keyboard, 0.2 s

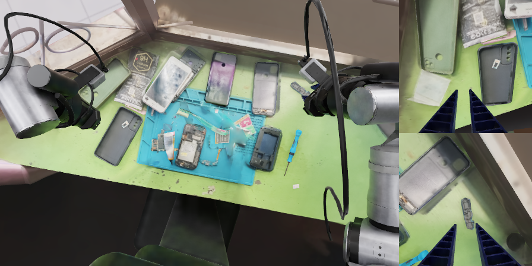R 303 705 109, -16 95 26, 70 -8 71, 34. L -294 684 47, 0 100 0, 80 0 -61, 21. Camera 758, 0 100 -1, 100 0 0

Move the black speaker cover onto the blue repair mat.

R> a3 f8 w7 k6 q9 l2 x1
